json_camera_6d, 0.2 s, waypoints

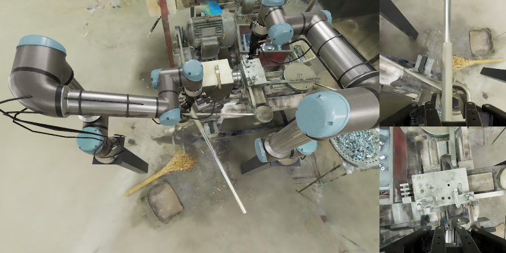R 319 -369 983, 2 35 94, 0 94 -35, 14. L 19 -99 963, 2 34 94, -90 42 -14, 40. Camera 1846, -2 -34 -94
{"right": {"position": [0.319, -0.369, 0.983], "rotation": [1.000, -0.008, -0.017, 0.002, 0.938, -0.346], "gripper": 0.014}, "left": {"position": [0.019, -0.099, 0.963], "rotation": [0.437, 0.842, -0.317, -0.899, 0.415, -0.136], "gripper": 0.040}}

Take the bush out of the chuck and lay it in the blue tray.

{"right": {"position": [0.338, -0.439, 1.028], "rotation": [0.938, 0.320, -0.136, -0.347, 0.882, -0.319], "gripper": 0.000}, "left": {"position": [0.019, -0.100, 0.963], "rotation": [0.437, 0.842, -0.317, -0.899, 0.416, -0.137], "gripper": 0.040}}
